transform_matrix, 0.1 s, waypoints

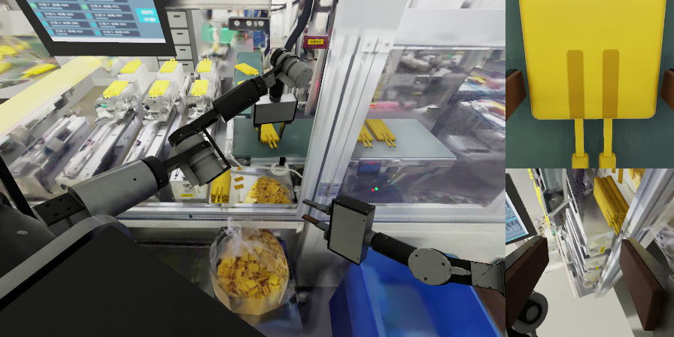R 555 117 200, 23 93 -29, -28 -22 -93, 40. L 781 363 223, 13 12 -98, 69 -73 0, 74. Base. Head 32 42. Camera 120 29 729, 63 39 -67, 53 -85 1
right matrix: 0.931 -0.285 0.227 0.555 -0.293 -0.217 0.931 0.117 -0.216 -0.934 -0.286 0.200; gripper: 0.040
left matrix: 0.714 0.688 0.126 0.781 0.678 -0.725 0.122 0.363 0.175 -0.002 -0.985 0.223; gripper: 0.074
base: 0.000 0.000 0.000
head: 0.557 0.732

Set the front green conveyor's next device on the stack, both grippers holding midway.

right matrix: 0.935 -0.278 0.219 0.555 -0.286 -0.229 0.930 0.118 -0.209 -0.933 -0.294 0.200
left matrix: 0.710 0.693 0.127 0.781 0.682 -0.721 0.121 0.363 0.176 0.001 -0.984 0.219; gripper: 0.054
head: 0.555 0.730
